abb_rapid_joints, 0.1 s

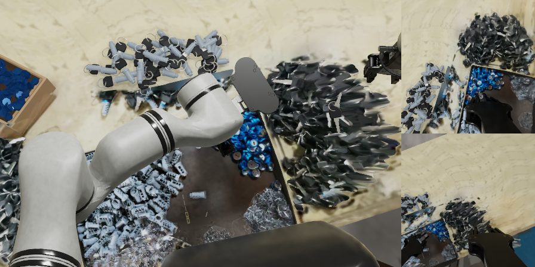R joints 45 60 -123 -82 -95 -87 227, 336 -328 187, 0 0 -100, -28 -96 0, 35. L joints -78 -117 140 52 113 67 -174, 322 -38 55, 7 -10 -99, -96 -29 -4, 16. Camera 118 43 1016, 22 -5 -97, -22 -98 0
T_ROB_R: MoveAbsJ [45.1,60.2,-122.9,-82.4,-94.8,-86.6,227.4], vmax, fine, tool0;
T_ROB_R: g_MoveTo 35.2;
T_ROB_L: MoveAbsJ [-78.4,-117.1,139.9,51.6,113.4,67.1,-174.4], vmax, fine, tool0;
T_ROB_L: g_MoveTo 15.8;

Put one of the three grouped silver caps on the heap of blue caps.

T_ROB_R: g_MoveTo 36.2;
T_ROB_L: MoveAbsJ [-81.0,-120.5,138.1,46.4,114.6,63.5,-178.2], vmax, fine, tool0;
T_ROB_L: g_MoveTo 0.0;
